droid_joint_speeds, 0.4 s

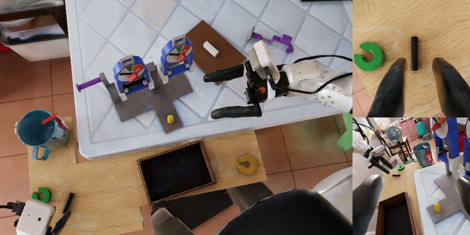R joints -6 -79 12 -22 86 2 41, 242 -103 201, 42 90 -9, 84 -43 -34, 74. L joints 7 99 -15 8 -55 1 -48, 234 281 55, 34 -45 -82, -79 -62 1, 25. Camera 141 43 680, 21 -13 -97, -54 -84 0

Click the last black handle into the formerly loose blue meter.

[0.00, 0.00, 0.00, 0.00, 0.00, 0.00, 0.00, 0.09, 0.02, 0.00, 0.03, -0.02, 0.01, 0.00, 0.02, 0.68]
